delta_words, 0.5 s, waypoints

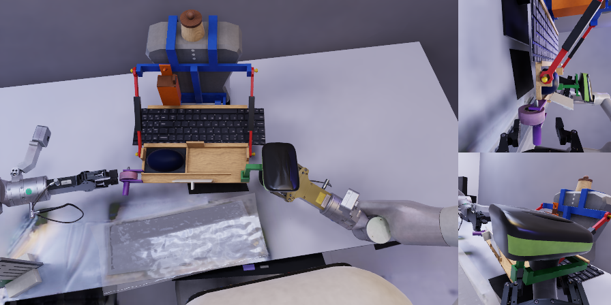R 112 707 246, -86 -16 49, 51 -16 84, 50. L -288 734 243, 92 30 27, 31 -95 -1, 51. Camera 848, 0 92 39, 100 0 0

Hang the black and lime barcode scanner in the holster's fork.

R left 2 down 12 away 5 tipaway 0 close 40 L right 0 tipaway 0 open 1
